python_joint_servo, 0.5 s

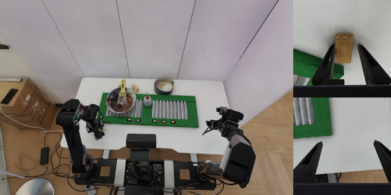R joints -23 83 -36 11 10 -14, 258 -411 185, 57 -6 -82, -10 -100 0, 97. L joints 0 121 -41 12 -1 150, 255 331 18, -2 0 -100, -49 87 1, 45. Camera -117 -37 1054, 53 3 -85, 3 -100 -2
right.servo_j([-0.397, 1.448, -0.628, 0.186, 0.166, -0.251])
right.gripper.move(0.097)
left.servo_j([0.009, 2.118, -0.721, 0.203, -0.014, 2.625])
left.gripper.move(0.045)

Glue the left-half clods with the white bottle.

right.gripper.move(0.098)
left.servo_j([-0.043, 1.916, -0.822, 0.281, -0.330, 2.110])
left.gripper.move(0.086)
